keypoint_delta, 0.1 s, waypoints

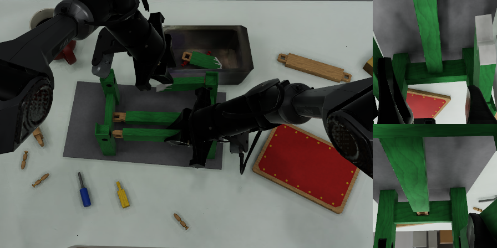R -24 868 357, -69 72 6, -8 0 -100, 15. L -35 814 462, 39 92 -5, 15 -1 99, 28. Camera 955, 0 92 40, 100 0 0

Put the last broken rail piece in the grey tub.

R500504498503504486505504514 L510498503505498500514496509
